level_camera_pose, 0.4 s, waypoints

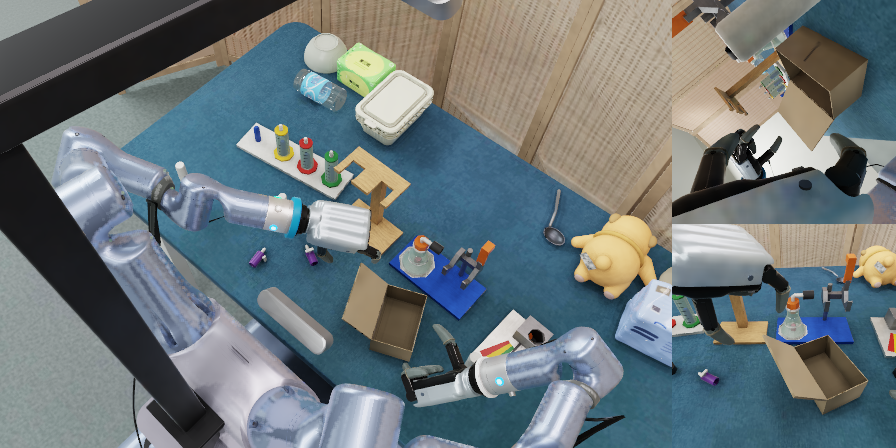R 152 1063 373, -39 24 89, -48 77 -42, 92, tips 5 47 132, 6 155 139, -7 87 84, -25 86 81, -44 91 80. L 30 1025 533, 18 98 -5, 98 -19 -11, 72, tips -1 50 138, 0 140 146, 11 83 87, 29 84 82, 48 90 80. Camera 1196, 0 86 51, 100 0 0
R538766343461524589452577458092t500500500i500500500m500500500r500500500l500500500 L508756383518598495598481489072t500500500i500500500m500500500r500500500l500500500

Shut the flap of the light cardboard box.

R535770339475520595432566468098t500501500i500499500 L515762375513599496595486471080
